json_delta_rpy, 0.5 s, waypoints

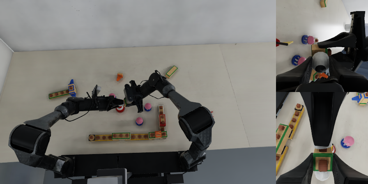R 280 -16 153, -11 62 -78, 98 21 3, 31. L 270 26 166, 17 -87 -46, 3 -47 88, 30. Camera -40 -48 1013, 40 -3 -92, -5 -100 1

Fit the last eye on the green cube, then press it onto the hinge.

{"right": {"grip": 0.00}, "left": {"position": {"x": 0.8, "y": -0.9, "z": 0.3}, "rotation": {"roll": 5.9, "pitch": 5.5, "yaw": -4.9}, "grip": 0.00}}
